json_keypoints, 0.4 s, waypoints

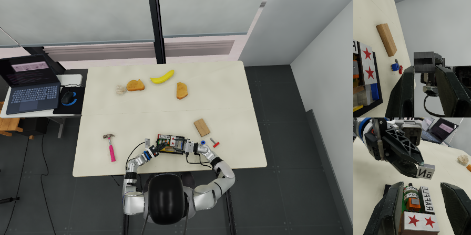R 271 -37 127, 27 96 -11, 93 -23 28, 41. L 279 13 122, 50 -86 0, -24 -14 96, 21. Camera 68 -35 1104, 35 -2 -94, -7 -100 0
{"right": {"points": [239.2, -151.5, 140.1, 243.1, -29.7, 118.2, 299.9, -43.6, 135.6]}, "left": {"points": [218.2, 116.7, 121.7, 273.6, 10.1, 141.5, 283.5, 15.9, 101.8]}}

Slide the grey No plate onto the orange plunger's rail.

{"right": {"points": [229.6, -157.2, 119.7, 242.1, -34.2, 116.4, 297.8, -54.2, 126.4]}, "left": {"points": [218.8, 116.3, 118.7, 275.1, 10.3, 133.0, 282.1, 14.3, 104.9]}}
